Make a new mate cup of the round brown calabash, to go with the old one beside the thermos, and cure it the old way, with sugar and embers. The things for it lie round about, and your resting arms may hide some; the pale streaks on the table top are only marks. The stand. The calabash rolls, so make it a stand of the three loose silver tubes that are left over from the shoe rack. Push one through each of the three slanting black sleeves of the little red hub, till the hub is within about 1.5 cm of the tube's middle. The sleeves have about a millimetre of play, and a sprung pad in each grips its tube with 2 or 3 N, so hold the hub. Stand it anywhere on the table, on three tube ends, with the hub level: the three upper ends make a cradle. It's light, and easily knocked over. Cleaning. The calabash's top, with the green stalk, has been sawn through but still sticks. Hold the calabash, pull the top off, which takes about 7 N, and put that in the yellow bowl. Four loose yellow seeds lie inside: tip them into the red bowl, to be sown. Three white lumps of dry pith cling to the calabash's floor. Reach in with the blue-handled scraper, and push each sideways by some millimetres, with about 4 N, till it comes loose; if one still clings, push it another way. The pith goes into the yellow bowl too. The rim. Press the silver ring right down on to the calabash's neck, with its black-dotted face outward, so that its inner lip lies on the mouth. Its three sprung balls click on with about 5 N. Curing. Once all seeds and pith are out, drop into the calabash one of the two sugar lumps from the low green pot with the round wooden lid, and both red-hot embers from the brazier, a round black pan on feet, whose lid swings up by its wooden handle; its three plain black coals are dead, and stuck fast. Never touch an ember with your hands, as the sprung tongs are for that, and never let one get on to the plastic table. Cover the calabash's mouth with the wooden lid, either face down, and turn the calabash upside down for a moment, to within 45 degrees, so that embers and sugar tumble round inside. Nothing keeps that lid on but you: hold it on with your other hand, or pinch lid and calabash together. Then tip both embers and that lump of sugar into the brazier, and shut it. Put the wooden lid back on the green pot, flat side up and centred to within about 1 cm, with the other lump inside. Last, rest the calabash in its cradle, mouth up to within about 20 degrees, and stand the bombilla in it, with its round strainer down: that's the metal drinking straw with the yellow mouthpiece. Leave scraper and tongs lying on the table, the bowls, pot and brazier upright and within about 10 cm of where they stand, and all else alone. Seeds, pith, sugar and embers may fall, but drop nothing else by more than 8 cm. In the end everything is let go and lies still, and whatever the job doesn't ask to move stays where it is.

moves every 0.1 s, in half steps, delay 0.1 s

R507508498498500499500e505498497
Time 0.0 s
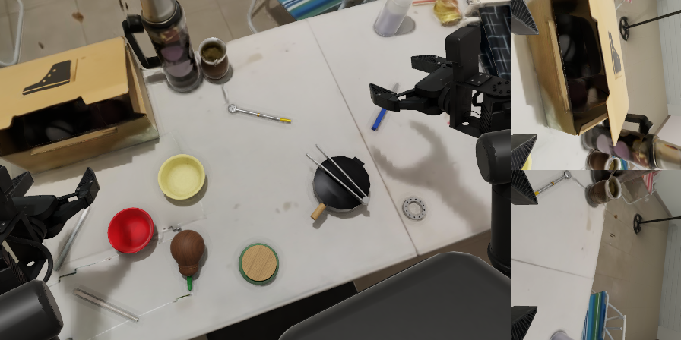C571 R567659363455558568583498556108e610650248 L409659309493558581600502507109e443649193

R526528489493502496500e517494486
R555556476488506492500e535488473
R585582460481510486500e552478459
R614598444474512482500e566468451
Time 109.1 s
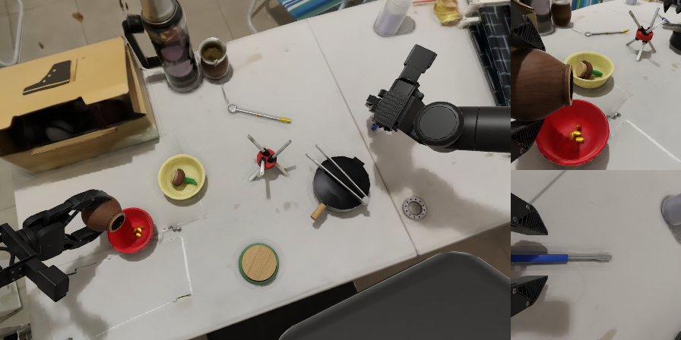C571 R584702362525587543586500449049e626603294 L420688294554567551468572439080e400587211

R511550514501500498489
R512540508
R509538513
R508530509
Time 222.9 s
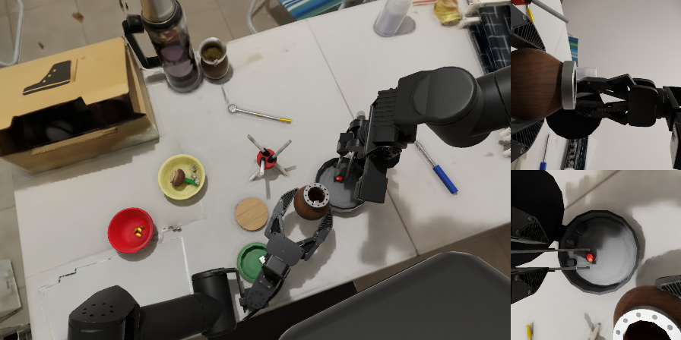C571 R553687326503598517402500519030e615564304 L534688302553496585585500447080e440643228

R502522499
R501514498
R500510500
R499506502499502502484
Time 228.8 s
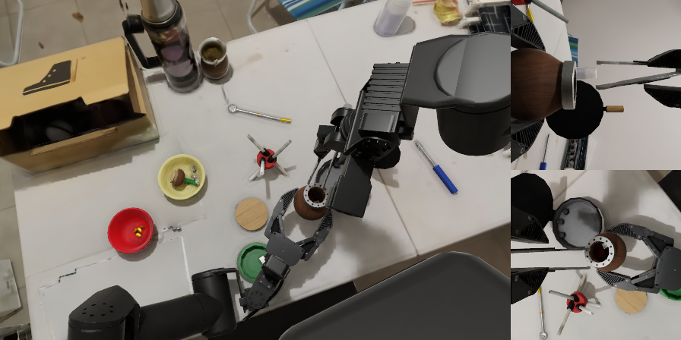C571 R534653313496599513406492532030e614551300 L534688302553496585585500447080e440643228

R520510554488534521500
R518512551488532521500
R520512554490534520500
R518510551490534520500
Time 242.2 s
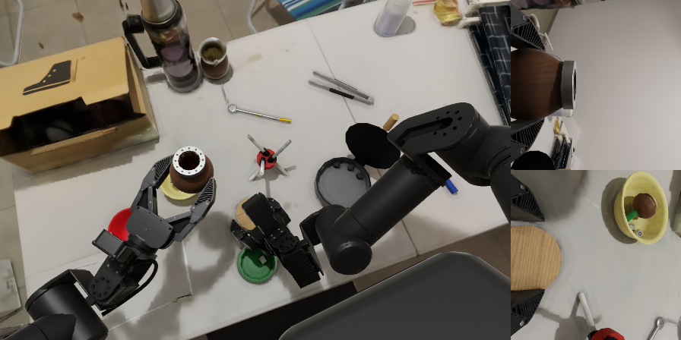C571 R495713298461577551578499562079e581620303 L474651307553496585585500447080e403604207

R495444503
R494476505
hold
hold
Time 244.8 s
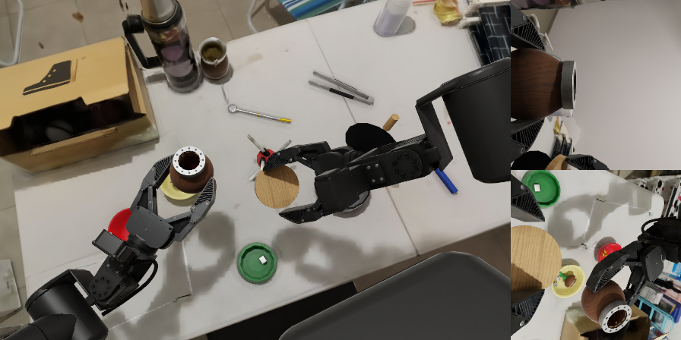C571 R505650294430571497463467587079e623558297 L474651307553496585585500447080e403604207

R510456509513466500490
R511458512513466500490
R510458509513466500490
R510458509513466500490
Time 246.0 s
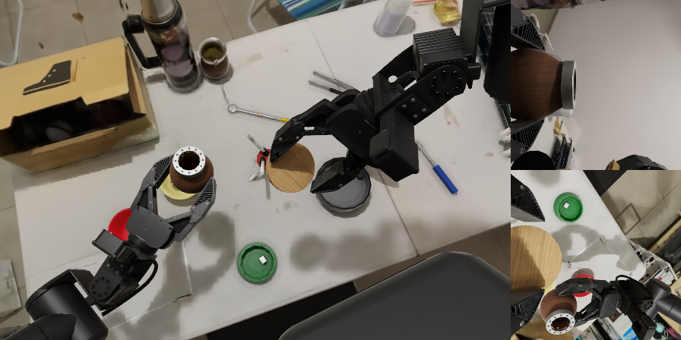C571 R511631295442576471422457545079e627553292 L474651307553496585585500447080e403604207

L562492501518514511490
L564492502518516511490
L559496505517514513490
L567498505519516514490
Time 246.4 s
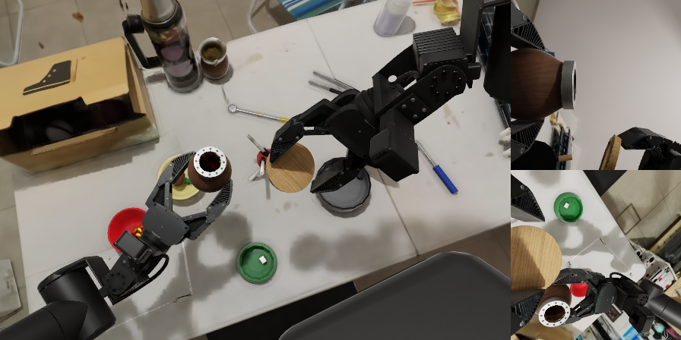C571 R511631295442576471422457545079e627553292 L484649307561491579579512441080e404607212

L562496503516514511490
L560496503516514511490
L562494503517516513490
L559492505516514511490
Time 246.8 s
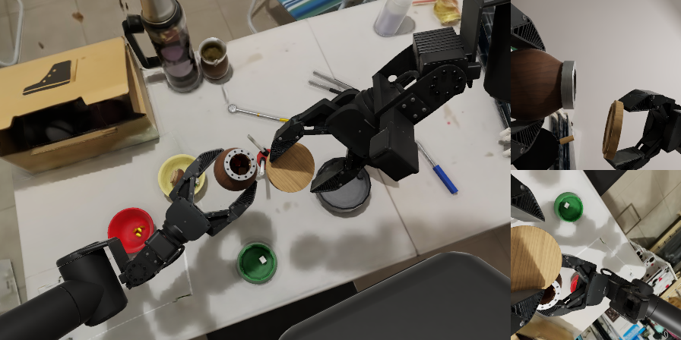C571 R511631295442576471422457545079e627553292 L498649307571488569569529434080e407609220

L532494505508506507490
L528496504507506506490
L530496503509506505490
L532494503511508505490
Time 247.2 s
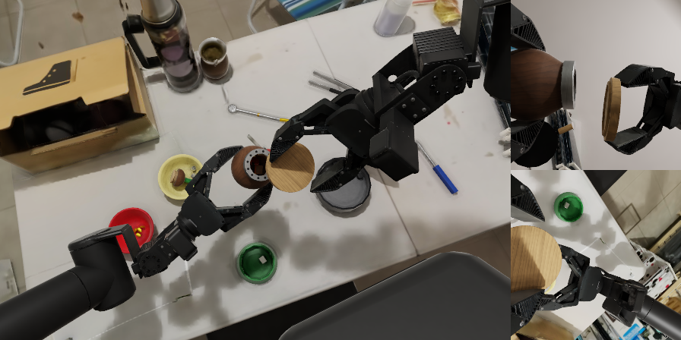C571 R511631295442576471422457545079e627553292 L504648308575487565565536433080e408610224

L524498503507506504490
L520498502505504504490
L518496501505504504490
L518496503505504504490
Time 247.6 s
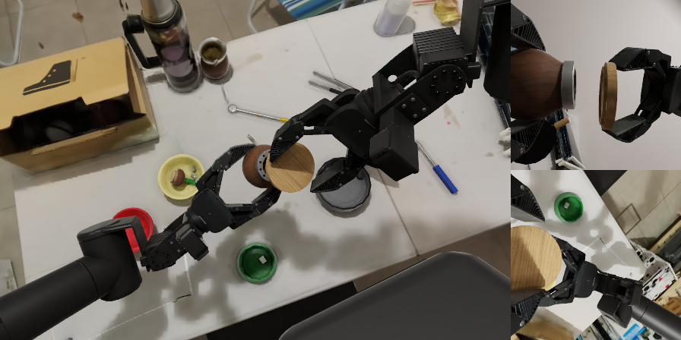C571 R511631295442576471422457545079e627553292 L509648308578487562561541432080e410611227

L518496503505504504490
L516498503505504504490
L512498501
L506498502
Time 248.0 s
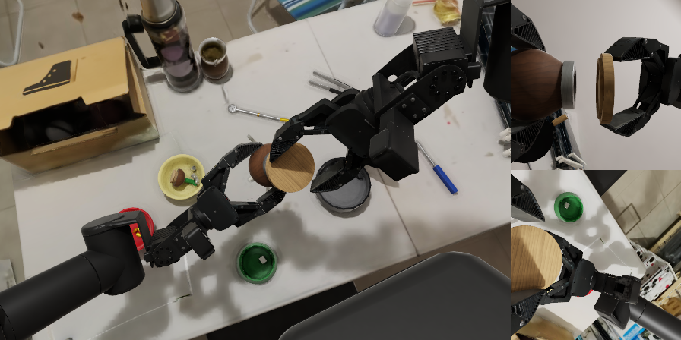C571 R511631295442576471422457545079e627553292 L511647308579486559558544432080e411611228

L504498501
L504498501
L504498501
L504498501
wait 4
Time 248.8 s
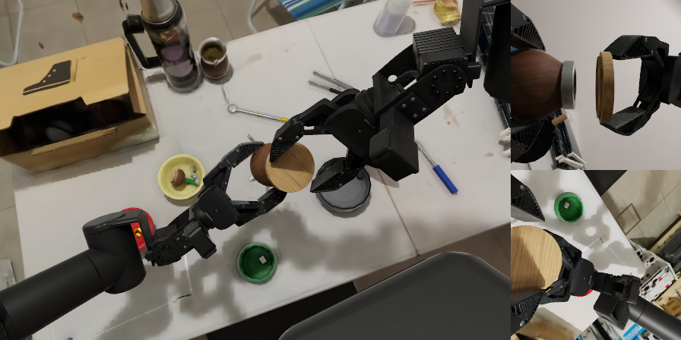C571 R511631295442576471422457545079e626553292 L512647308580486559558545432080e411611229

hold
R495510503
R490518505
R490522505
R493520504
R495516503
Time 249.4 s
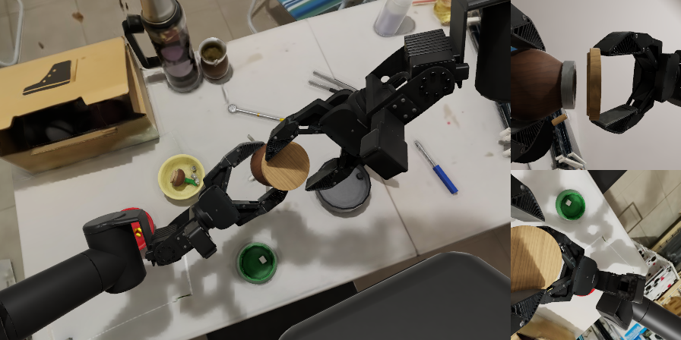C571 R509634297442576472422457545079e624552294 L512647308580486559558545432080e411611229

R496516501
R496510501
R496512501
R495512503
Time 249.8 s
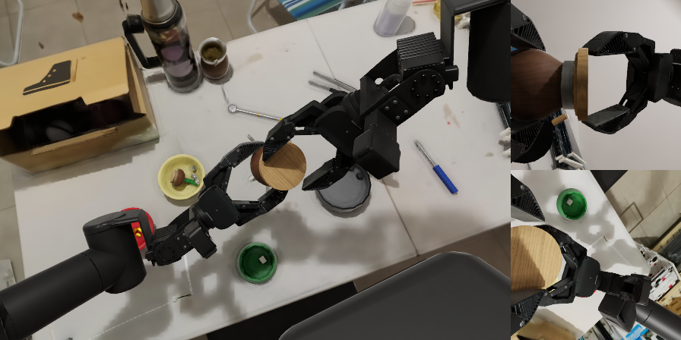C571 R508636297442576472422457545079e622553295 L512647308580486559558545432080e411611229

R498510499
R500508500
R502506499
R502504499 L501496498
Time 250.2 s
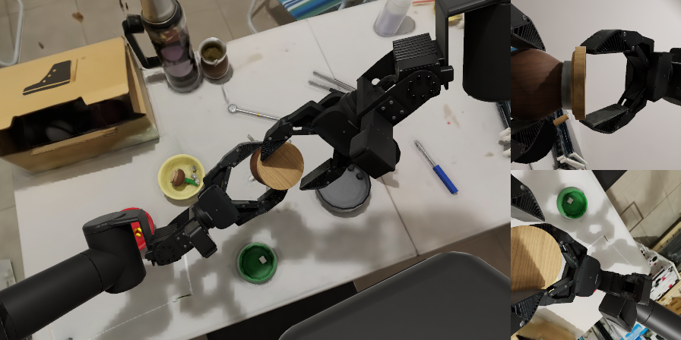C571 R507637298442576471422457545079e623554295 L512648309580487559558545432080e411611229

R502504499 L501496498
R501504498
R501504498
R502504499
R502504499
R502504499
R500504500512500510490 L497494503512500510490
R500504500523500521490 L491492508521500521490
R502504501524502524490 L493488510526500524490
R502504501524502524490 L492484512526500524490
R501502502524502524490 L493484510526502524490
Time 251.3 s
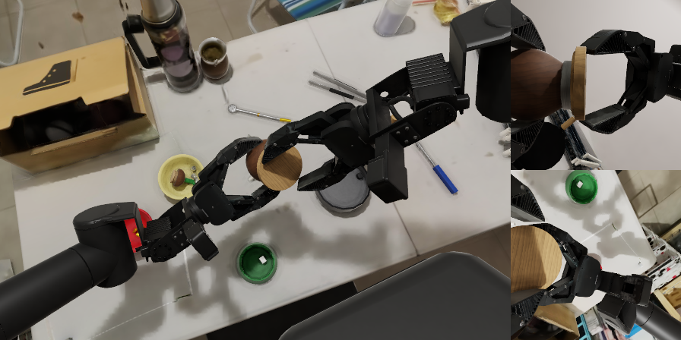C571 R507637298431571483429440536079e628557292 L510647310581490558551562440080e409608228

R502502501524502524490 L493482510529502523490
R501502502524502524490 L493482510529500523490
R501502502522502523490 L495482509526500524490
R499502504522502523490 L495480509526500524490
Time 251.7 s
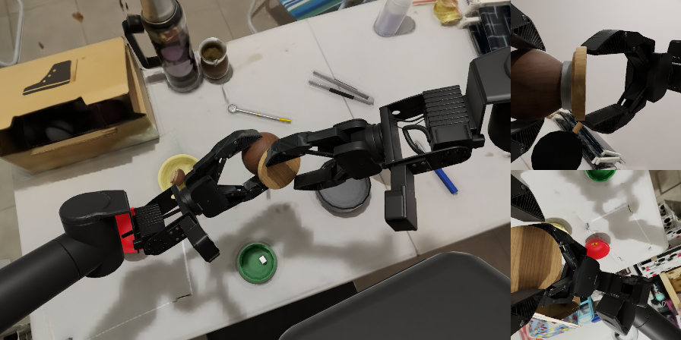C571 R506637298418558497443420520079e637566287 L508643313583494555536582456080e407603228

R499504504524502526490 L496482507526500524490
R501504502524502526490 L497482503526500524490
R502502501522504523490 L499480502526500524490
R501502502522504523490 L499480502526502524490
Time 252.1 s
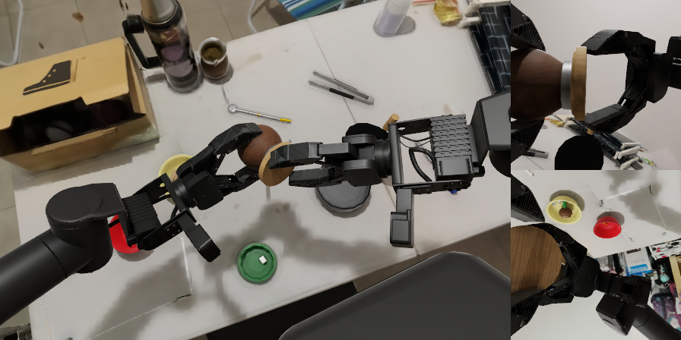C571 R506636299410543505457410505079e641573283 L506640314583498555522593471080e405599226

R501502502522502525490 L502480501527502522490
R502504501522502523490 L502482501527500522490
R502504501522502523490 L502482499526500524490
R502504501522502523490 L503482497526502524490
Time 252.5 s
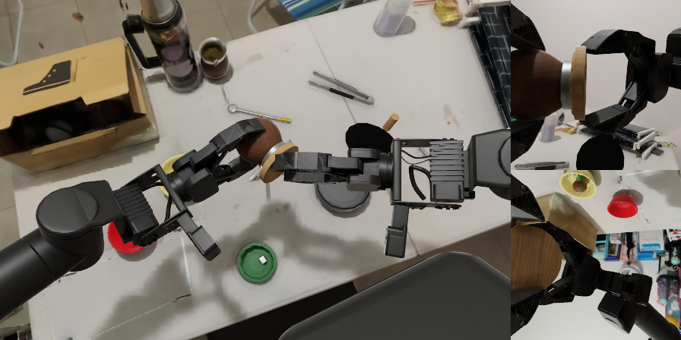C571 R506635299403522513476404486079e641578284 L506636315583502555502600493080e404595223

R502506501525500522490 L504482495524502524490
R500504500525500522490 L504484495524500524490
R499504502524502524490 L506484495526500524490
R502504501524502524490 L506484493526500524490
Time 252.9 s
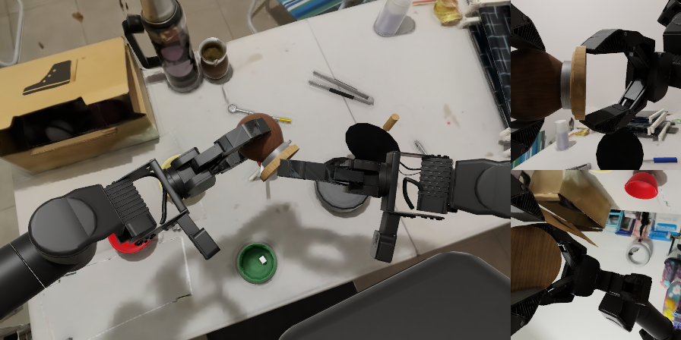C571 R506634299401504515491405470079e636580290 L506632315583506556486599509080e402592221

R500504500525500522490 L507486492524500524490
R500504500525500522490 L507486492524500524490
R500502500524500524490 L507486492524500524490
R500502500524500524490 L507488490525502522490
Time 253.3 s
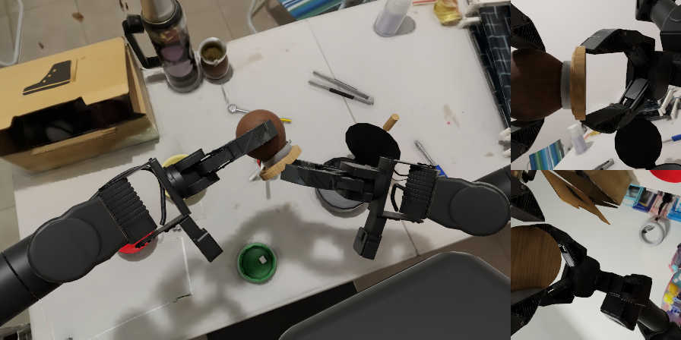C571 R506634299402484514508412453079e628588297 L507628314581511557468591528080e401590218

R500502500526502524490 L508488488525502522490
R500500500526502524490 L510490488524500524490
R500500500526500524490 L510490488524500524490
R498498499523500521490 L510492488523500521490
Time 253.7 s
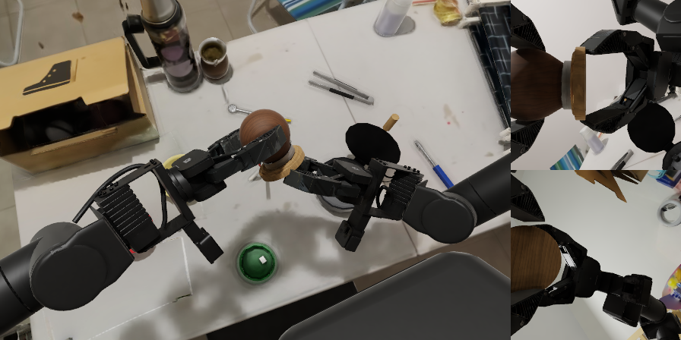C571 R506633299407465509522426437079e620599300 L508625313579514559453577544080e401588216

R498498499521502521490 L507494490520500518490
R498498499516502517490 L507496492515500513490
R498498499516500515490 L507498492515500513490
R501496498518500518490 L507498490516500515490
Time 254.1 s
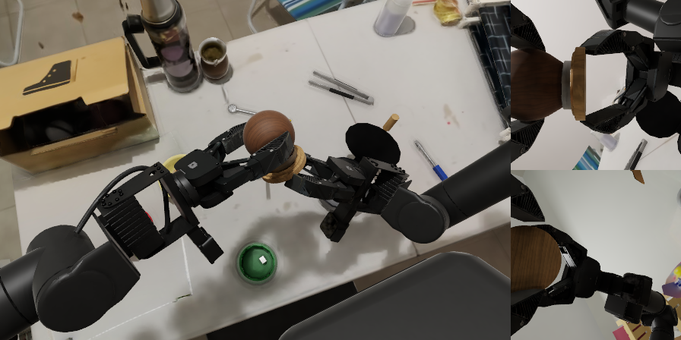C571 R506633299413450502532441426079e614608301 L510623311577516561443561556080e401587215

R500496500516500517490 L507498492514498515490
R498498499508500509490 L504502495507498506490
L501504498
L501504498
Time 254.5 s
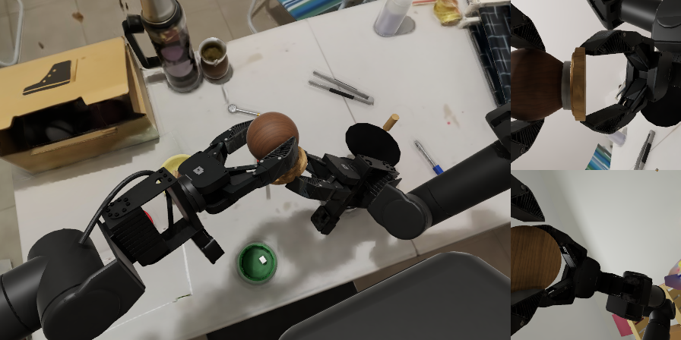C571 R506633299417445498536448422079e611612300 L511622310576516563439552560080e401587215

L501504498
L501504498
L501504498
L501504498
L501504498
R498498501490500491490 L495510503487500488490
R498500501478500481490 L492514506477500479490
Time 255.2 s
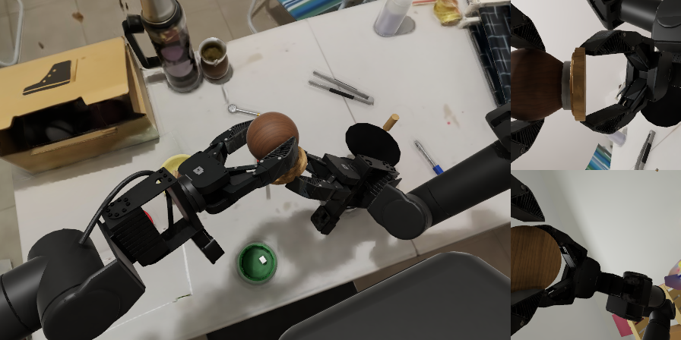C571 R506633299416446499535447423079e612611300 L510622310576516563440555559080e401587215

R500500500474500476490 L491518508474500476490
R499500502474500476490 L493518508472500475490
R499500502474500476490 L493518508472502475490
R501500502474500476490 L493518508474502476490
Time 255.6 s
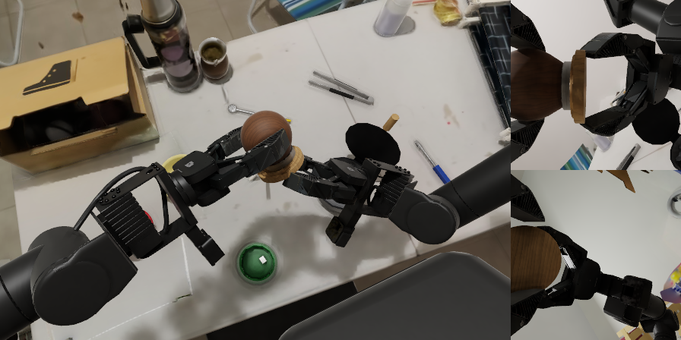C571 R505634299407463509523427436079e619600301 L508625312579514560453576544080e401588216

R501500502474500476490 L496518507474500476490
R501500504474500476490 L498518506474500476490
R501500502474500476490 L498520506474500474490
R503500503474502476490 L499520504476500474490
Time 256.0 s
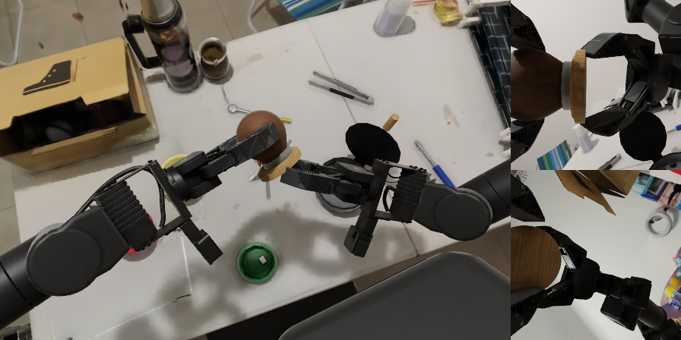C571 R505634299403480513511414450079e625591299 L506628314581512558466589530080e401589218

R503502503474502476490 L501520502474502476490
R501500502476500476490 L501520502474502476490
R501500502476500476490 L501518502474500474490
R503500503474502476490 L502518501474500474490
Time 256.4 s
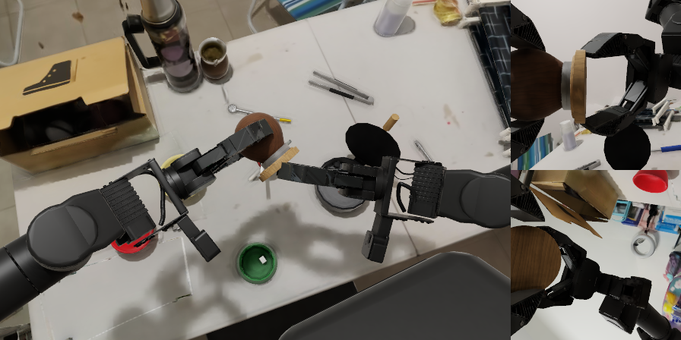C571 R505635299401501515494406467079e633581293 L506632315582508556482598512080e402590221

R503500503474502476490 L504518499474502474490
R503498503476500476490 L506518500476502474490
R503500503476500476490 L507518498474500474490
R503500503476500476490e520492473 L507518496474500474490
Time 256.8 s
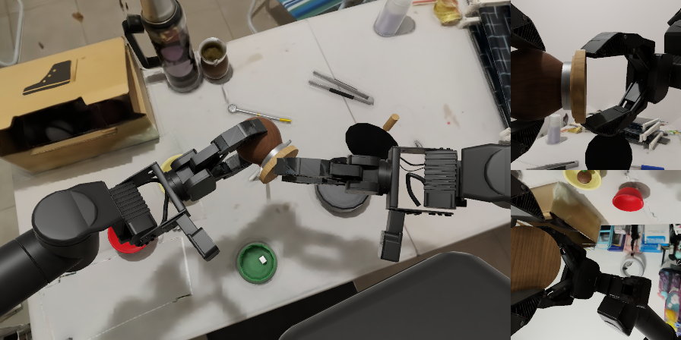C571 R506636299404524512475404488079e639575286 L506636315583503555503599490080e404593224

R501500502476500476490e514492481 L507518496474502474490
R501500504476502476490 L507516496474502474490
R503500503476502476490 L508516494474500476490
R504502501476500476490 L510516493474500476490
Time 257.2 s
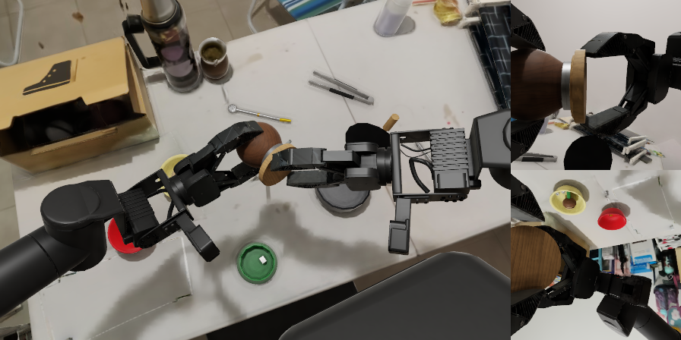C571 R506637298409540507460409505079e641572284 L506640314584499555518595474080e405596227

R503502503476500476490 L510516493474500474490
R503504503476500474490 L510516493474500474490
R503506503476500474490 L510516493474500474490
R503506503476500474490 L510514493474500474490
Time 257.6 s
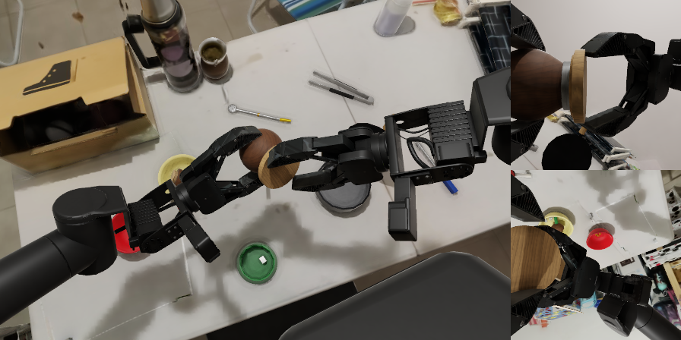C571 R506637298417556497445420522079e637565287 L507643313583495556534583457080e407600229

R503504503476500474490 L511514491474502474490
R503504503476498474490 L514512489474502476490
R503506503487500486490 L510508495486500485490
R503506503489500488490 L509508492487500488490
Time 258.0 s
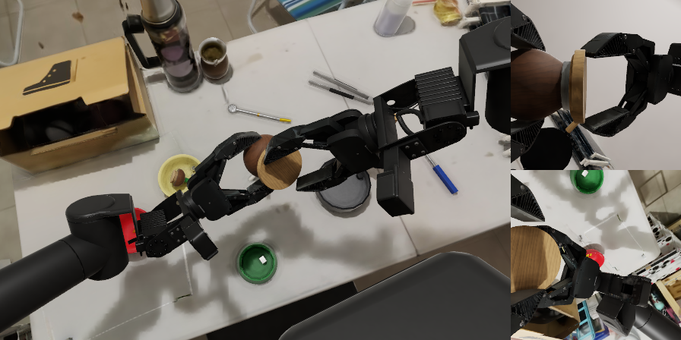C571 R507637298428568486432435534079e629556291 L509645311582491557547568443080e409605230

R504506501482500482490 L512510489482502482490
R503506503484500483490 L510508493484500483490
R503508503484502485490 L511510491484500485490
R503506503480502482490 L512508489480502482490
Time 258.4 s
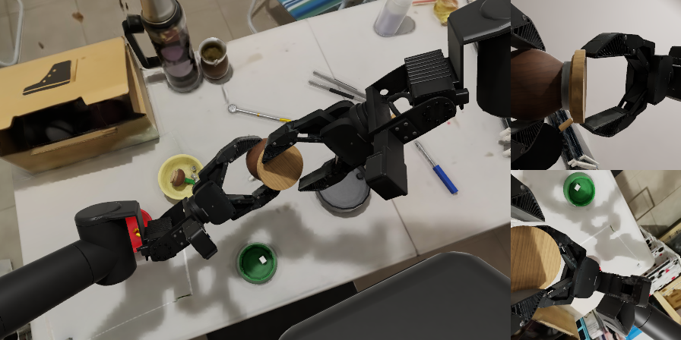C571 R507637297435573478426446540079e624552293 L510646310580488558554555437080e410607231

R503506503484500483490 L512508489482502484490
R501508504492500491490 L506506493492500493490
R501508502 L506504495
R501506502 L505502497
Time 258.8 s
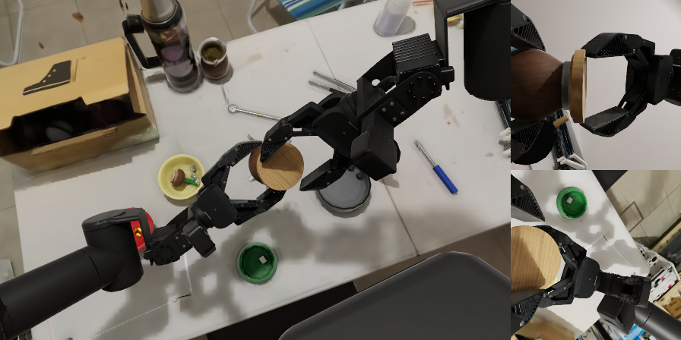C571 R507637297442576471422456544079e620550296 L511647309579487560558545432080e411609231

R501506502 L506500495
R501506502 L506500495
R502504501 L506500495
R502504501 L505500497
R501504502 L505500497
R510484495 L505500497
R517462486 L503500497
R518448480 L502504499
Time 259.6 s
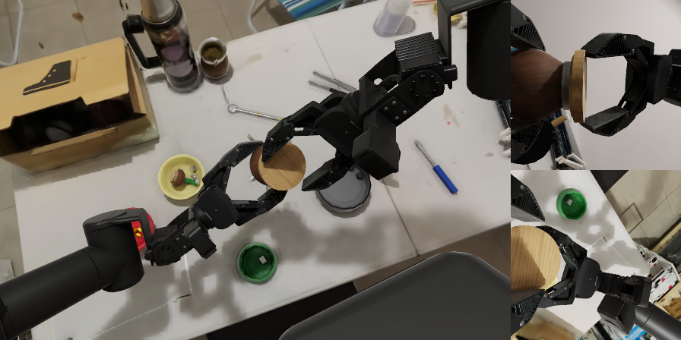C571 R509635297442576471421457545079e621550294 L512646308579486559558545432080e411609231

R516444480 L498508501
R510466488 L498508501
R503488497 L497510503
L497510503
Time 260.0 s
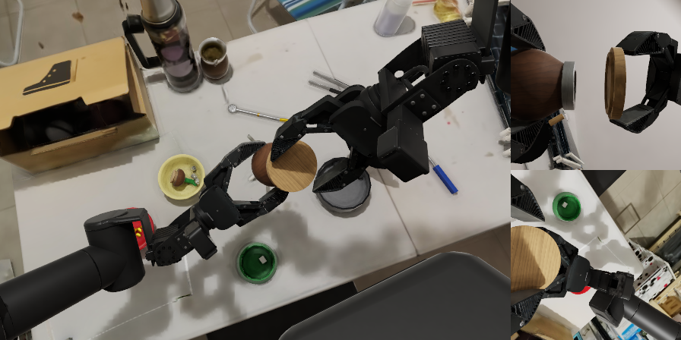C571 R511627294442576472422457545079e627549289 L512646308580486559558544432080e411609231

L495510503
L495510503
L495510503
L497510503
L497510503
L497508503
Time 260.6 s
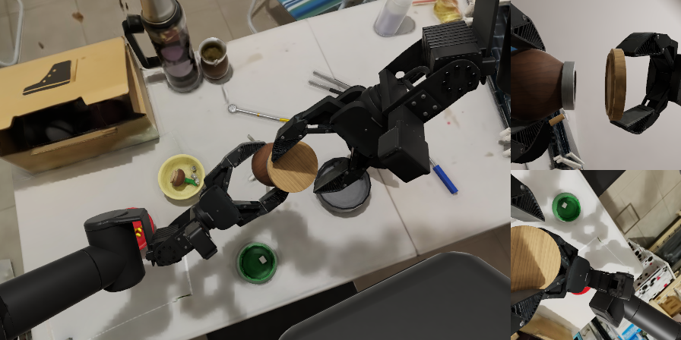C571 R511627294442576472422457545079e627549289 L512646308580486559558545432080e410609230

L497508503
L495508503
L495508503
L497508503
L497508503
L495508503
L497508503
L498506501
L498506501
L498508501
L498508501
L497508503
L497508503
L497508503
L498506501
L498506501
L498506501
L469506491
L440506483
L423508480
L451506488
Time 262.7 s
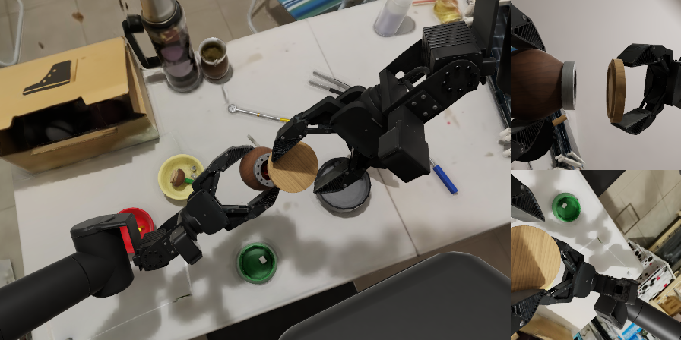C571 R511627294442576472422457545079e627549289 L505646306580486559558544432080e409608227

L451506488
L439504480
L422508481
L449506489
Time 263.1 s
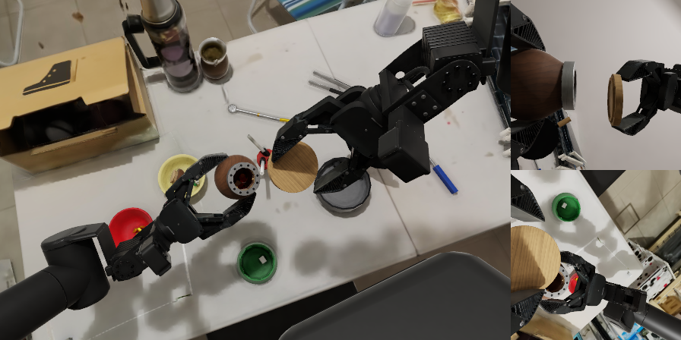C571 R511627294442576472422457545079e627549289 L493646301580486558558544432080e406606221

R498526491496508499490 L449506489
R499552481491514495490 L439502482
R504566472488516492490 L423506480
R504544480491510495490 L451506488
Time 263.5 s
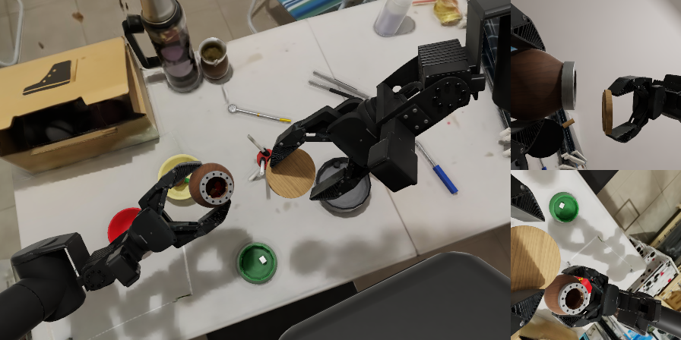C571 R511634292440576474426460553079e626550290 L482646297580486558558544432080e404604217

R504546478491510495490 L480506498
R500560477489516495490 L496504501
R505570468487516494490 L496504501
R505570468485516494490 L496504501
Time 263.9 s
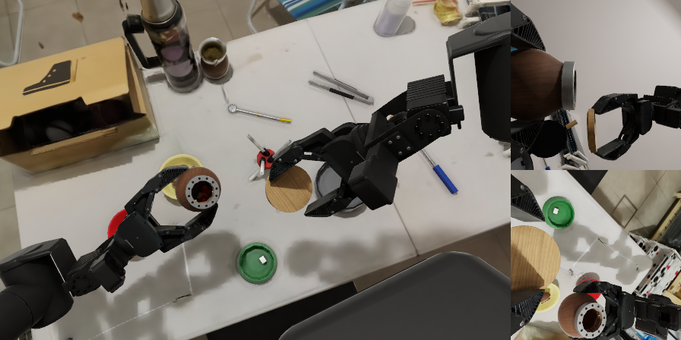C571 R511643289440576475430464562079e624551293 L479647297580486559558545432080e404604215

R503572468485516494490 L498504501
R503570470488516492490 L498504501
R505570468486516492490 L498504501
R503570468485516494490 L498504501
